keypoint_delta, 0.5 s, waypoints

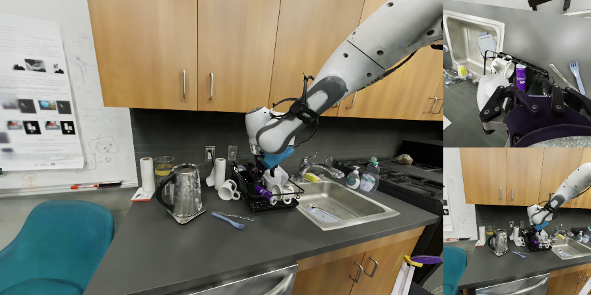R 229 309 616, 31 93 19, -82 36 -45, 69. Camera 509, 1 25 97, 100 -4 0

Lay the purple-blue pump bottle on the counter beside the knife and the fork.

R504507522504496507499501500
